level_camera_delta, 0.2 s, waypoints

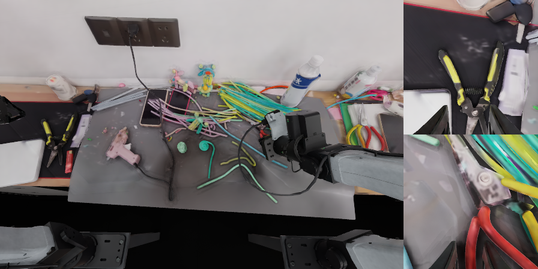R 206 543 257, -23 79 56, 92 0 38, 23. L -527 410 277, -7 87 48, 99 -1 16, 34. Camera 557, -1 89 46, 100 1 0

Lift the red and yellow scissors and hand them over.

R500503497499500500477 L510500501500505500501
